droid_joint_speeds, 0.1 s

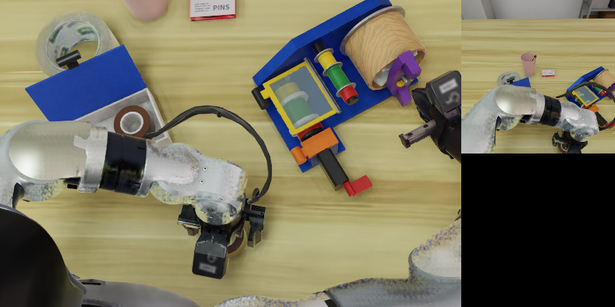R joints -38 -67 80 49 88 -23 46, 330 -305 81, 74 43 -52, -50 86 0, 0. L joints -82 -1 -103 20 7 -9 -68, 160 -61 26, -11 11 -99, -15 -98 -9, 68. Camera 1 -204 877, 30 15 -94, 6 -99 -14

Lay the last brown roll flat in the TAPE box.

[0.00, 0.00, 0.00, 0.00, 0.00, 0.00, 0.00, 1.00, 0.01, 0.08, 0.01, -0.11, 0.02, 0.03, 0.04, 0.32]
